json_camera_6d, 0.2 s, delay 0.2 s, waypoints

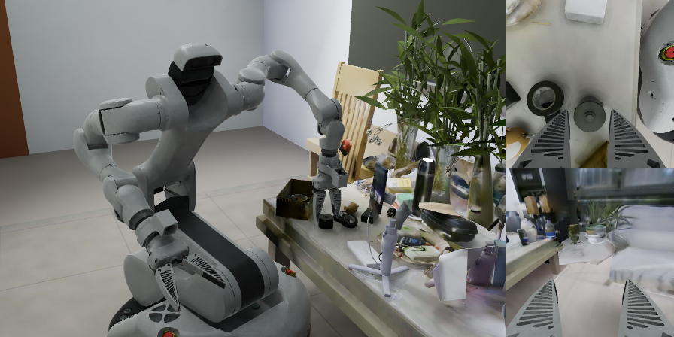R -121 289 1167, 62 59 -52, -75 23 -62, 119. L 270 175 1866, 0 94 34, -91 15 -39, 73. Base. Camera 846, 0 -94 -34
{"right": {"position": [-0.121, 0.289, 1.167], "rotation": [0.250, -0.772, -0.585, -0.745, 0.232, -0.625], "gripper": 0.119}, "left": {"position": [0.270, 0.175, 1.866], "rotation": [0.417, 0.311, -0.854, -0.909, 0.145, -0.391], "gripper": 0.073}, "base": [0.000, 0.000, 0.000]}

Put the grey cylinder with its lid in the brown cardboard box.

{"right": {"position": [-0.120, 0.289, 1.167], "rotation": [0.250, -0.772, -0.585, -0.745, 0.232, -0.625], "gripper": 0.119}, "left": {"position": [0.272, 0.175, 1.866], "rotation": [0.426, 0.309, -0.850, -0.905, 0.145, -0.401], "gripper": 0.074}, "base": [0.000, 0.000, 0.001]}
